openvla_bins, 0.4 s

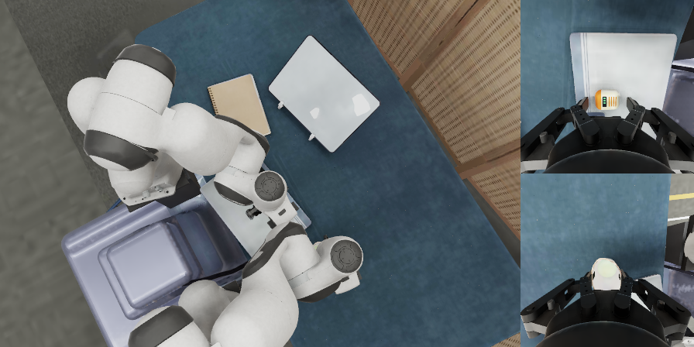R 178 231 1237, 0 18 98, -93 37 -7, 49. L 20 91 1331, 0 19 98, -78 61 -12, 77. Camera 1369, 0 -18 -98

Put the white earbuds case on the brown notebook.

128 128 128 128 128 128 28 128 129 136 128 128 128 231
